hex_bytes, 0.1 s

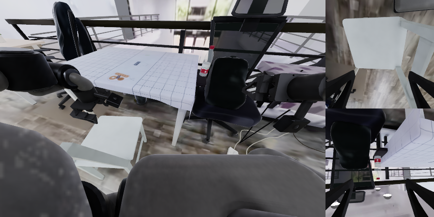R 322 178 252, 2 62 78, -100 -3 4, 89. L -261 291 251, -10 99 7, -8 6 -99, 89. Base. Camera 332, 0 73 69, 100 0 0

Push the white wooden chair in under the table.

80080080080080080002D71382E7528217E581F032800800800
